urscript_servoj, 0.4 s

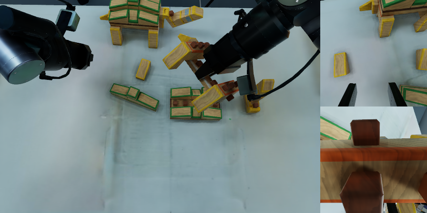R joints -63 -41 29 -65 -91 88 83, 384 -115 161, -26 58 -77, -40 66 64, 31. L joints -52 62 -46 -96 48 52 53, 456 229 115, 45 -16 -88, -24 -97 5, 47. Camera 154 0 623, 29 0 -96, 2 -100 1
servoj([-1.0940, -0.7083, 0.5079, -1.1354, -1.5836, 1.5351, 1.4492]) # right
rq_move(88) # right
servoj([-0.9077, 1.0807, -0.7986, -1.6751, 0.8298, 0.9052, 0.9316]) # left
rq_move(5) # left

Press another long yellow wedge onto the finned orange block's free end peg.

rq_move(255) # right
servoj([-0.9707, 0.9694, -0.8064, -1.3011, 0.8629, 0.8624, 0.9904]) # left
rq_move(0) # left
